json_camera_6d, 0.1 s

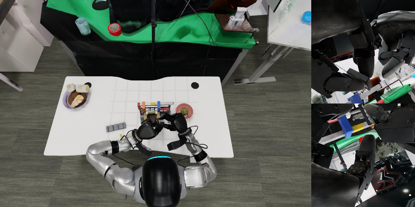R 36 96 866, -79 -4 61, -34 -80 -50, 41, tips -9 61 129, -1 112 127, -44 50 62. L 6 108 878, 41 -39 82, -87 9 48, 7, tips -13 -80 123, -11 -97 122, -52 -47 58. Camera 1077, -2 -42 -91
{"right": {"position": [0.036, 0.096, 0.866], "rotation": [-0.509, 0.605, -0.613, -0.344, -0.795, -0.499], "gripper": 0.041, "thumb": [-0.009, 0.061, 0.129], "index": [-0.001, 0.112, 0.127], "middle": [-0.044, 0.050, 0.062]}, "left": {"position": [0.006, 0.108, 0.878], "rotation": [0.264, 0.915, 0.306, -0.873, 0.091, 0.479], "gripper": 0.007, "thumb": [-0.013, -0.080, 0.123], "index": [-0.011, -0.097, 0.122], "middle": [-0.052, -0.047, 0.058]}}

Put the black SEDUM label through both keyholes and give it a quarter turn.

{"right": {"position": [0.038, 0.097, 0.862], "rotation": [-0.502, 0.609, -0.614, -0.347, -0.792, -0.501], "gripper": 0.047, "thumb": [-0.009, 0.062, 0.129], "index": [-0.001, 0.111, 0.127], "middle": [-0.044, 0.050, 0.062]}, "left": {"position": [0.006, 0.108, 0.878], "rotation": [0.265, 0.915, 0.305, -0.872, 0.092, 0.480], "gripper": 0.000, "thumb": [-0.013, -0.080, 0.123], "index": [-0.011, -0.097, 0.122], "middle": [-0.052, -0.047, 0.058]}}
